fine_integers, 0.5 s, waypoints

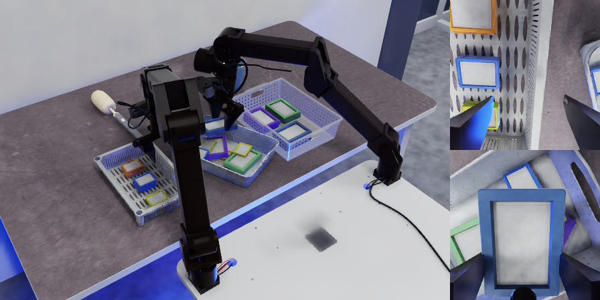R 361 8 100, -15 23 -96, 98 -8 -17, 66. L 349 202 84, 0 0 -100, 6 -100 0, 69. Camera -592 658 955, 63 -44 -64, -57 -82 0
36112,824,9991,-21287,-19207,-673,6594,34884,20248,8442,-31392,-1020,-3,6876

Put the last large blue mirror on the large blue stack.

29489,-17328,10852,-21283,-21356,-1127,6025,31300,1502,9457,-30666,-6664,225,7406
